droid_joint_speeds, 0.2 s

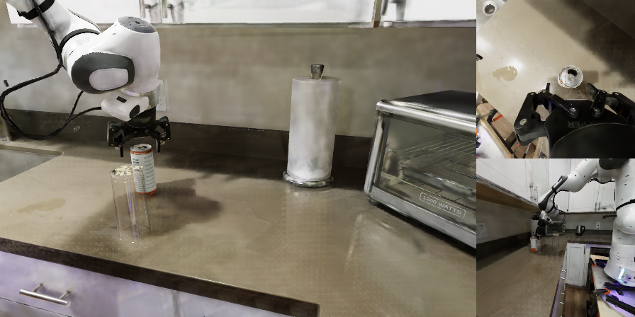R joints -9 9 6 -124 35 143 103, 617 21 127, 28 35 -90, 76 -66 -2, 88. Camera -1 -548 426, 84 39 -37, 42 -91 0

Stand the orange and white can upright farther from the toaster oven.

[0.02, 0.08, 0.02, 0.01, 0.04, 0.08, -0.03, 0.00]
